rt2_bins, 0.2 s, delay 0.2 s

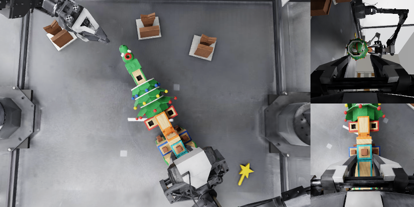R -78 -81 147, 51 29 -81, 50 -87 0, 31. L 225 129 132, -49 -86 -11, -11 -7 99, 46. Camera -7 -11 712, 9 -1 -100, 2 -100 1

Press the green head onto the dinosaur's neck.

0 128 128 128 128 128 128 255 126 125 127 127 129 127 47
